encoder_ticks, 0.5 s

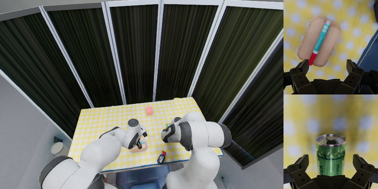R joints -13 13 6 -156 -3 178 132, 435 -291 41, 17 0 -99, 1 100 0, 85. L joints -18 -13 -16 -158 -7 145 -11, 325 39 150, 0 0 -100, -88 -47 0, 76. Camera -71 -7 1138, 70 -2 -72, -7 -100 -3
1904,2190,2118,276,2016,4073,3547,85,1847,1899,1865,255,1972,3696,1918,76

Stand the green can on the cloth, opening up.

1929,2220,2091,298,1988,4079,3584,54,1847,1798,1825,191,1913,3660,1690,76
